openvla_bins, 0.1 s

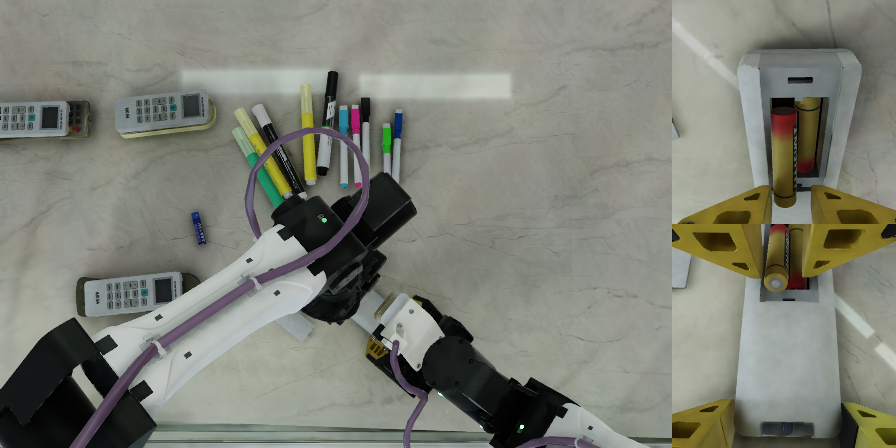R 68 129 824, -56 -33 76, 64 -76 14, 44. L 14 84 806, 15 31 94, 64 -76 15, 16. Camera 847, -1 -20 -98

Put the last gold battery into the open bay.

128 128 128 128 128 128 93 128 127 127 134 133 138 45
